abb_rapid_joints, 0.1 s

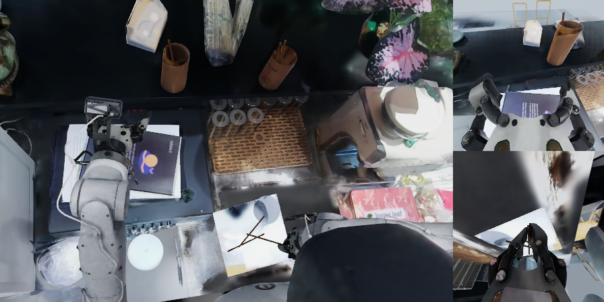R joints 10 -25 -45 -132 152 -8 -55, 217 -217 29, 2 7 -100, -93 37 1, 3. L joints 72 -84 -92 -116 76 -5 -52, 561 236 295, 95 -16 -27, -16 -99 2, 120. Camera 163 188 1072, 33 -23 -92, -13 -97 20
T_ROB_R: MoveAbsJ [9.7,-25.2,-44.6,-132.1,152.0,-8.2,-55.0], vmax, fine, tool0;
T_ROB_R: g_MoveTo 2.9;
T_ROB_L: MoveAbsJ [71.8,-83.8,-92.1,-116.5,75.8,-5.5,-52.5], vmax, fine, tool0;
T_ROB_L: g_MoveTo 120.2;

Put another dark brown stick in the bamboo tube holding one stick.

T_ROB_R: MoveAbsJ [16.7,-20.1,-41.9,-138.1,156.2,-5.6,-61.5], vmax, fine, tool0;
T_ROB_R: g_MoveTo 0.0;
